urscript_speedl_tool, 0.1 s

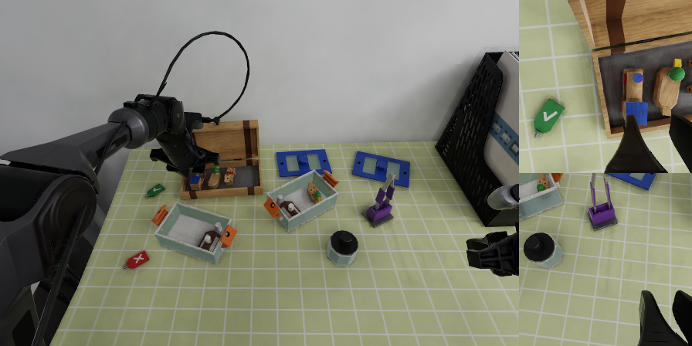R 321 403 212, -5 82 57, 100 0 9, 21. L -167 493 458, 3 96 28, 99 0 -12, 31. Camera 567, -2 74 67, 100 3 0

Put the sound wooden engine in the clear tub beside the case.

speedl(in_tool([0.000, 0.000, 0.000, 0.00, 0.00, 0.00]), a=5) # right
rq_move(201) # right
speedl(in_tool([0.002, -0.011, 0.000, 0.00, 0.00, 0.00]), a=5) # left
rq_move(177) # left
